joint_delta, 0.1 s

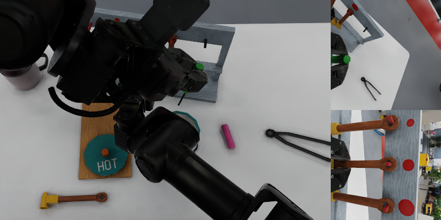R joints -36 -1 55 -68 -42 10 -58, 633 17 106, 92 -14 -37, -14 -99 3, 12. L joints -82 31 -61 -108 118 67 43, 452 -74 345, 39 -56 -73, -83 -56 -1, 15. Camera 147 2 865, 41 -4 -91, -2 -100 3

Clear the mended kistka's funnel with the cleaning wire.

R500501500502501499500488 L500500500500500500500485
